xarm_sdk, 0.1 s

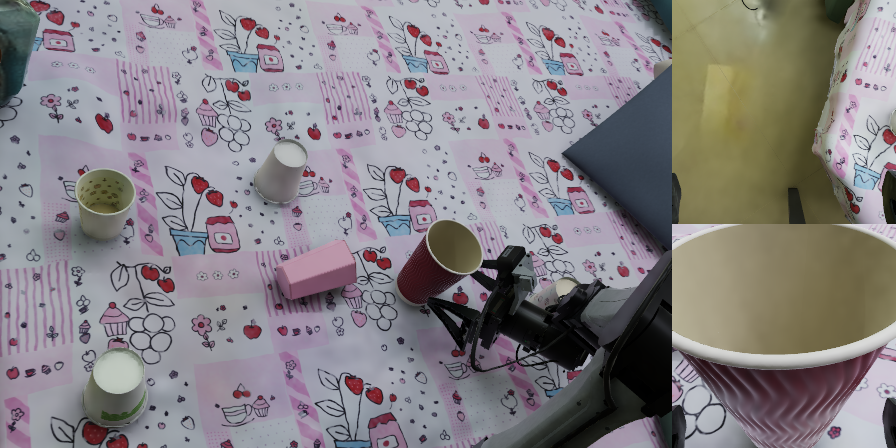R 242 -435 69, 88 32 -34, 33 -94 -4, 97. L 269 277 322, 46 1 -89, 3 -100 0, 98. Camera 76 199 846, 32 -53 -79, -50 -80 33
right.set_servo_cartesian([242.2, -435.2, 69.1, -173.1, -70.1, 12.7])
right.set_gripper_position(839)
left.set_servo_cartesian([268.9, 277.3, 321.8, 179.8, -27.6, 1.7])
left.set_gripper_position(850)

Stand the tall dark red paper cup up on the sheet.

right.set_servo_cartesian([252.1, -430.3, 75.1, -172.6, -70.3, 12.8])
right.set_gripper_position(850)
left.set_servo_cartesian([269.0, 277.3, 321.9, 179.8, -27.7, 1.7])
